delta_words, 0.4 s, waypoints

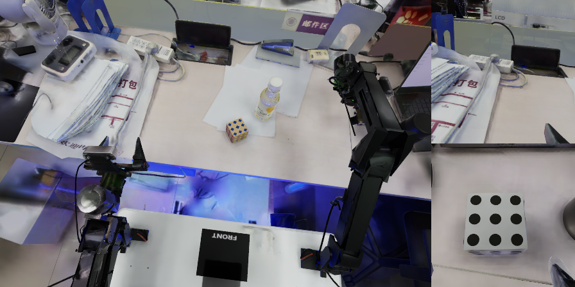R 520 707 424, 70 71 -1, 1 -2 -100, 88. L -246 609 252, 5 4 100, 100 -7 -5, 88. Camera 785, 2 93 37, 100 -2 0

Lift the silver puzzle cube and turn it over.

R right 45 down 39 near 2 tipaway 0
